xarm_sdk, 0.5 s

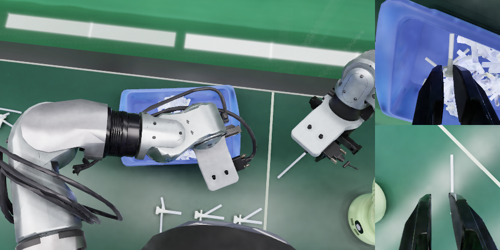R 257 -155 75, -48 10 -87, 63 73 -26, 16. L 262 31 44, 14 -4 -99, -49 87 -10, 11. Camera 115 38 686, 24 4 -97, 16 -99 0
right.set_servo_cartesian([257.1, -154.5, 74.9, -163.2, -24.3, 131.9])
right.set_gripper_position(165)
left.set_servo_cartesian([261.6, 30.9, 43.9, -174.0, 5.6, -150.1])
left.set_gripper_position(110)

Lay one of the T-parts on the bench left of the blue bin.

right.set_servo_cartesian([256.9, -154.4, 74.9, -163.2, -24.3, 131.9])
right.set_gripper_position(167)
left.set_servo_cartesian([263.4, 31.2, 73.8, -164.0, 23.5, -147.8])
left.set_gripper_position(0)
